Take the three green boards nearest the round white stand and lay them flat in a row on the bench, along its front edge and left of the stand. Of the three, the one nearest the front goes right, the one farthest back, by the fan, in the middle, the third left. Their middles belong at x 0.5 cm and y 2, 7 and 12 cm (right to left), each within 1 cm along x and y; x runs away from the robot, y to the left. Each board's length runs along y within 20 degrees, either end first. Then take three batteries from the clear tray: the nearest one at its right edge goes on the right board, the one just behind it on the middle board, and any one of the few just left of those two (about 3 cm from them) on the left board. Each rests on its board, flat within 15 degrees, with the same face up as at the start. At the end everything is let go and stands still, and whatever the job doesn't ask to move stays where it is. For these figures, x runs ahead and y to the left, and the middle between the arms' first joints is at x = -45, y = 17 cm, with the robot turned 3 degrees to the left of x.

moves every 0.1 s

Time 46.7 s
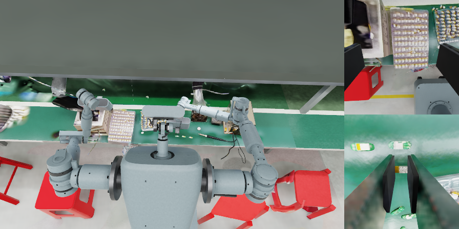C559 R519836412499600500400499508014e598732385 L406760409500594533600501496088e382766366

R501502497
hold
hold
R501502496
R500503492
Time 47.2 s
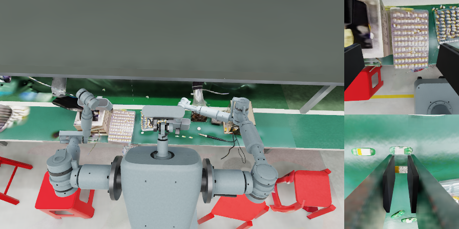C559 R519837411499600500400499508014e598732384 L406760409500594533600501496088e382766366

R500504490
R500505489501500501500
R500506492
R500506495
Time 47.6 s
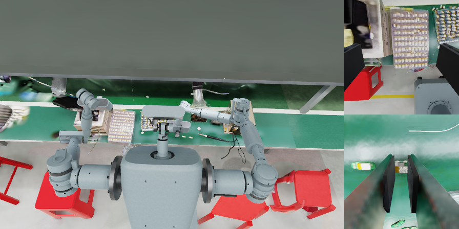C559 R519839407499600501400499508014e600733384 L406760409500594533600501496088e382766366

R500505498
R500504499
R500502500500501500514
R500500500500501500510
